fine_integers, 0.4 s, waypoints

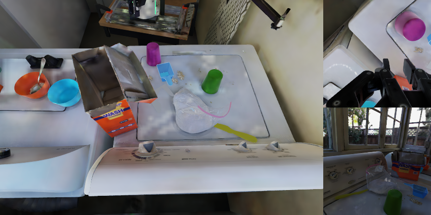R 393 95 211, 17 -2 -99, 44 90 6, 28. Camera 943 335 555, -45 -10 -89, -24 97 1
39301,9519,21124,6739,28923,320,2847

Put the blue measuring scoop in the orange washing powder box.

39789,24440,17092,12986,24890,453,2773
